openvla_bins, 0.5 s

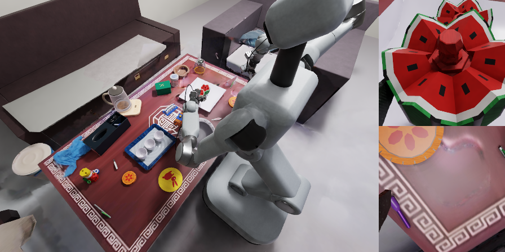R 412 -354 1219, -5 40 91, -34 -87 36, 98. L 78 -246 1289, 23 -43 87, 97 19 -17, 80. Camera 1035, 0 -56 -83

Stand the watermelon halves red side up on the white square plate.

135 158 116 101 136 175 250 132 121 150 119 117 123 162
